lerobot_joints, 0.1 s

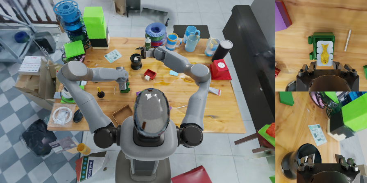R joints -144 -72 96 59 41 1 -20, 759 76 190, 54 62 -58, 70 6 71, 58. L joints 115 60 -62 -108 15 -3 39, 532 183 83, 42 4 -91, -9 100 1, 46. Camera -190 39 1229, 48 2 -88, 2 -100 -1
{"right_j1.pos": -143.7, "right_j2.pos": -72.2, "right_j3.pos": 96.3, "right_j4.pos": 59.4, "right_j5.pos": 40.7, "right_j6.pos": 1.3, "right_j7.pos": -20.4, "right_grip.pos": 56, "left_j1.pos": 114.7, "left_j2.pos": 60.4, "left_j3.pos": -62.1, "left_j4.pos": -107.7, "left_j5.pos": 15.3, "left_j6.pos": -3.4, "left_j7.pos": 39.5, "left_grip.pos": 44}

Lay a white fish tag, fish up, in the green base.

{"right_j1.pos": -143.7, "right_j2.pos": -72.2, "right_j3.pos": 96.3, "right_j4.pos": 59.4, "right_j5.pos": 40.7, "right_j6.pos": 1.3, "right_j7.pos": -20.4, "right_grip.pos": 56, "left_j1.pos": 114.9, "left_j2.pos": 60.7, "left_j3.pos": -62.4, "left_j4.pos": -107.2, "left_j5.pos": 15.2, "left_j6.pos": -3.3, "left_j7.pos": 39.3, "left_grip.pos": 0}
